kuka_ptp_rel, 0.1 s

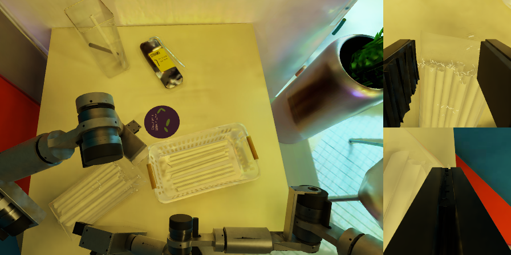R joints 134 -112 -145 -68 11 27 -70, 162 233 65, 24 88 -41, 11 40 91, 0. L joints 25 105 -51 -79 -40 119 -34, 355 97 143, 5 7 -100, -72 -69 -9, 40. Camera 190 -35 750, 32 -8 -94, -9 -99 5

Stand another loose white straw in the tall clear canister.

L: PTP_REL {A1 0.14, A2 0.32, A3 -0.65, A4 -0.30, A5 -1.13, A6 0.76, A7 1.61}
